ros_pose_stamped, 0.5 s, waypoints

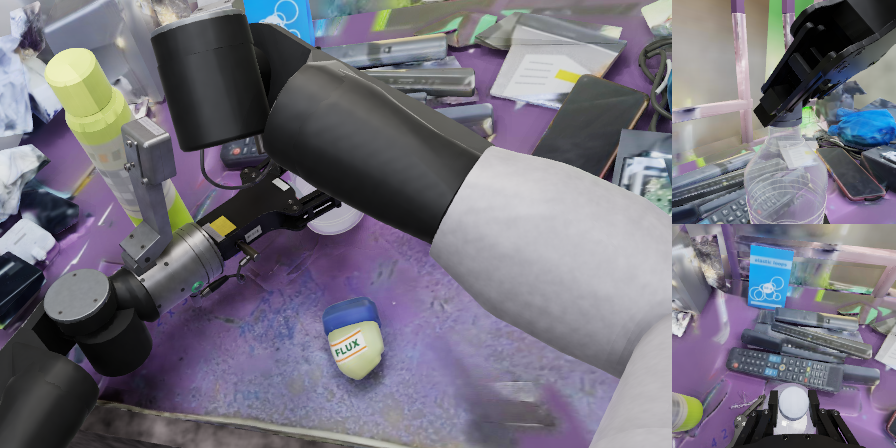R 549 11 198, 69 11 -71, 21 -98 5, 28. L 540 4 78, 75 -65 -12, -64 -76 10, 61. Camera 6 -207 731, 56 22 -79, 12 -97 -19
right_pose: {position: {x: 0.5486, y: 0.0111, z: 0.1977}, orientation: {x: -0.919, y: -0.106, z: -0.380, w: 0.014}}
right_gripper: {position: 0.0280}
left_pose: {position: {x: 0.5404, y: 0.0041, z: 0.0776}, orientation: {x: 0.712, y: -0.225, z: 0.609, w: 0.266}}
left_gripper: {position: 0.0607}

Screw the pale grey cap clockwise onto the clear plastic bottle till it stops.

right_pose: {position: {x: 0.5480, y: 0.0121, z: 0.1967}, orientation: {x: -0.922, y: -0.076, z: -0.379, w: 0.002}}
right_gripper: {position: 0.0426}
left_pose: {position: {x: 0.5408, y: 0.0053, z: 0.0768}, orientation: {x: 0.714, y: -0.223, z: 0.609, w: 0.265}}
left_gripper: {position: 0.0203}
